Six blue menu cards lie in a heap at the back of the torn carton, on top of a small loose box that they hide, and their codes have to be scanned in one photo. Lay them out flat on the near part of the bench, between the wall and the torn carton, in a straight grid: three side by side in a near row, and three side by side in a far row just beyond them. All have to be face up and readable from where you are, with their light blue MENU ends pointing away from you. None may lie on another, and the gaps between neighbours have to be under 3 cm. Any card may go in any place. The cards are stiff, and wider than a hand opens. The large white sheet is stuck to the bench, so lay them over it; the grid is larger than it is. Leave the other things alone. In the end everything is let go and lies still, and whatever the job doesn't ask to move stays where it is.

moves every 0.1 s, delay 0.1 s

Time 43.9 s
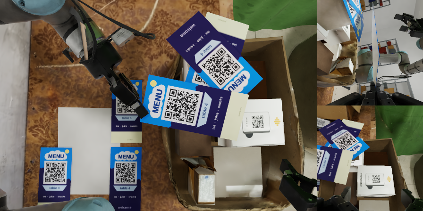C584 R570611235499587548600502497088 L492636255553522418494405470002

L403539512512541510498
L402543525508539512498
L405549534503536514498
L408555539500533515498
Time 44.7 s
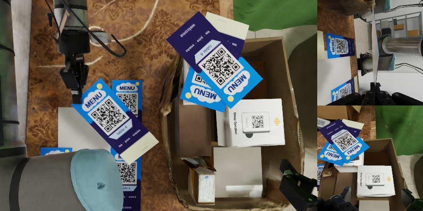C584 R570611235499587548600502497088 L448660268492534406494406467002

L412567533502534518498
L412565533504535518498
L417560532505535518498
L422555531506534517498
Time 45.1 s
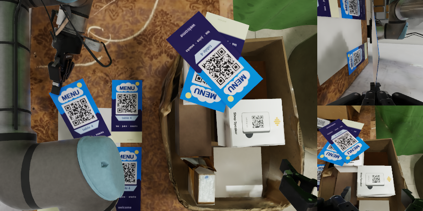C584 R570611235499587548600502497088 L427676276461533414498406465002

L435550527505530515498
L446547523505526513498
L464533516504518509498
L477522510503512506498
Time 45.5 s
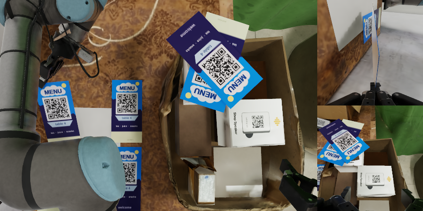C584 R570611235499587548600502497088 L412688283438531428500408461002

L488512505502507503498
L494505502501503502498
L497502501
hold
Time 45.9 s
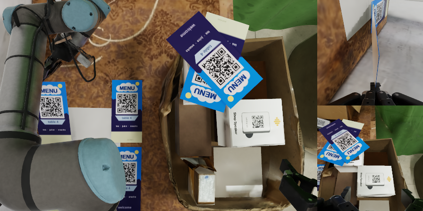C584 R570611235499587548600502497088 L409691284433530432500409460002

hold
hold
hold
hold
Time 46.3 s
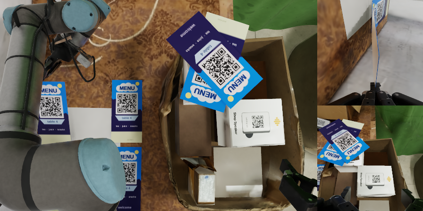C584 R570611235499587548600502497088 L409691285433530432501409459002

L500499503
L499498507
L499502507
L499507505
L500508503
L500507501
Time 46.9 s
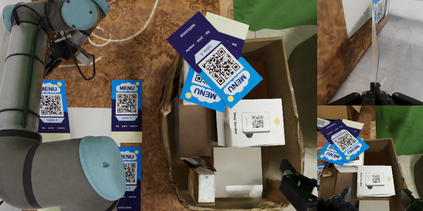C584 R570611235499587548600502497088 L409691286433530432501409459002

L500506501500500499523
L500504501500500499523
L500506501502500499523
L500509502504500500522
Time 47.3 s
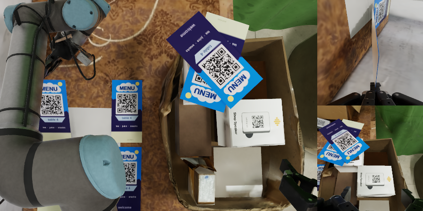C584 R570611235499587548600502497088 L409692286433530432500409459016

L500518504508500500508
L500524507511500500500
L500530508513500500500
L500534508514500501500
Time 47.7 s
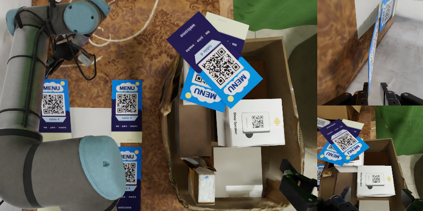C584 R570611235499587548600502497088 L409697287433535434500412453024

L500532507512500501500
L500528506511500501500
L499519510507500500500
L499511514505500500500
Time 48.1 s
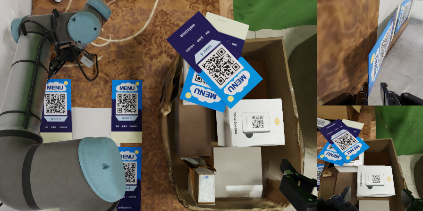C584 R570611235499587548600502497088 L409705289433541438500417445024

L499505520
L499502525
L507488517500496497500
L515474508500492495500
